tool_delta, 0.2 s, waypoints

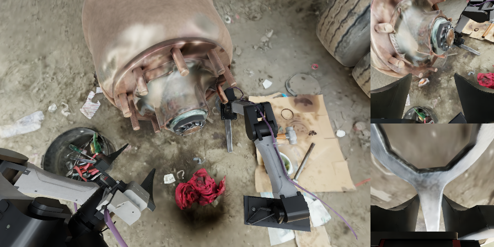R 217 1026 399, 4 97 24, 100 -4 0, 42. L -128 410 57, 55 25 79, 65 47 -60, 87. Camera 1042, -4 94 34, 100 4 0

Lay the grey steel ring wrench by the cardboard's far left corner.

R501500497501500500458 L500500500500500500501
